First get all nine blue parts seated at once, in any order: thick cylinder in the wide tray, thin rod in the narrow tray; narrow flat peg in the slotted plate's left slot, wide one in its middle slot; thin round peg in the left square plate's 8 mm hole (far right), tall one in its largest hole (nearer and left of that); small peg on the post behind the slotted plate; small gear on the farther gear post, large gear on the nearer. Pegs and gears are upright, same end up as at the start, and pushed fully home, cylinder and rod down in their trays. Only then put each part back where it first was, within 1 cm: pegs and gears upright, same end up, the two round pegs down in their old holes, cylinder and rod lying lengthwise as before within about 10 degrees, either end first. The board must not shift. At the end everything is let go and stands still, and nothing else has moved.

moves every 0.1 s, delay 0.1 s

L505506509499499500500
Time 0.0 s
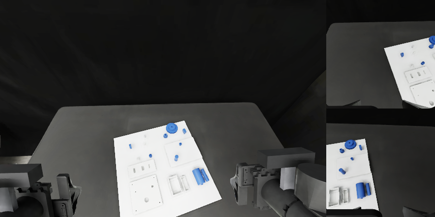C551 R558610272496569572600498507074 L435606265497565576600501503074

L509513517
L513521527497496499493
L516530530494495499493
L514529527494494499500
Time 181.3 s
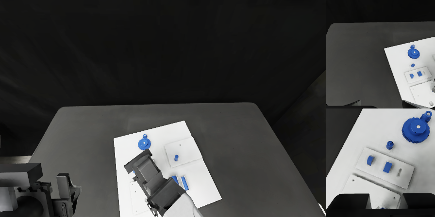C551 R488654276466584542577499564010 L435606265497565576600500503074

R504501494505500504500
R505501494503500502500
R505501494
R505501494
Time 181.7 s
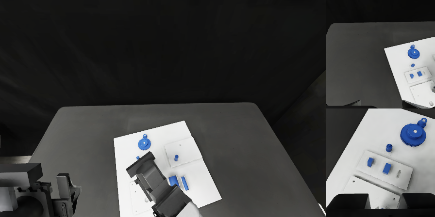C551 R488655277463581546577499564010 L435606265497565576600500503074

R505501494
R505501495
R505501495
R505501494
R505500494
R505500494
R505500495
R505500495
R505501495
R505501495
R505502495
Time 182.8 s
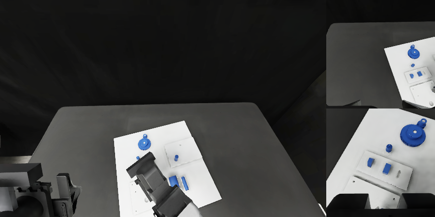C551 R488655277462580546577499564010 L435606265497565576600500503074

R505502495
R504502494
R504502494
R505502495
R505502495
R505502495
R505502495
R505502494
R504501494
R504499494
R505501495
R505501495
R505502495
R505503495
R505503495
R505503494
R505503494
R505504494
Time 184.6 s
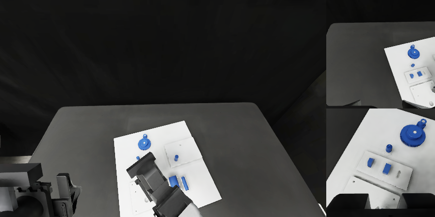C551 R488655277462580547577499564010 L435606265497565576600500503074

R505503494
R505503494
R505503494
R505503495
R502492499501500501500
R498480503504500503500
R498481503504500503517
R498481502504500503517
R498481502503500503509
R498481502503500503500
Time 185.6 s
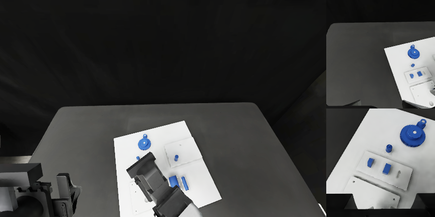C551 R488655277462580547577499564027 L435606265497565576600500503074

R498481503504500503500
R498481503504500503500
R498481503503500503500
R498483502503500503500
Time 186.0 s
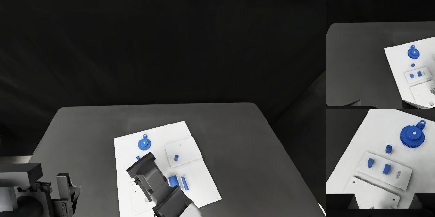C551 R487653277461579548577499564027 L435606265497565576600500503074

R499489501
R499495501
hold
hold
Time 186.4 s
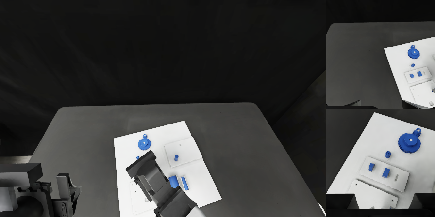C551 R487650277460577549577499564027 L435606265497565576600500503074

hold
R499497500
R499492501501500501500
R499486501503500502500
R498480502504500503500
R506474507502502502500
R515472513500503500500
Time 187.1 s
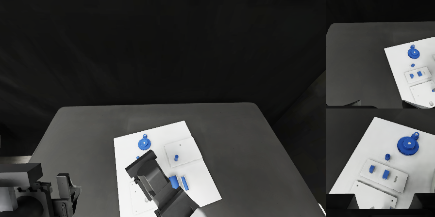C551 R487646277459576551577499564027 L435606265497565576600500503074

R524475522497507498500
R529476531496510498500
R524483529497508499500
R524495528495509498500
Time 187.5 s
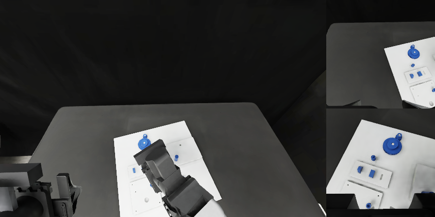C551 R496636284465578552583500556027 L435606265497565576600500503074

R528509525490510495500
R527516525489511495500
R526519526490510496506
R523519523492509497506
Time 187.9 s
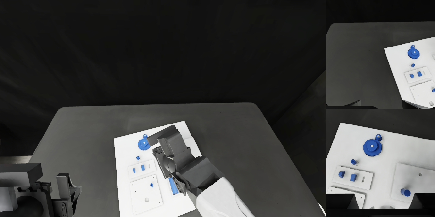C551 R505636291474584548588500547029 L435606265497565576600500503074

R520518520493508497500
R517518516494506497500
R511516511495504497500
R509518509496503498500
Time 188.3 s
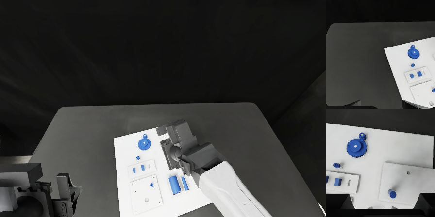C551 R511638296479586546591500542033 L435606265497565576600500503074

R508519509496502498500
R509520509496502498500
R509521509497502498500
R508520508497502498500
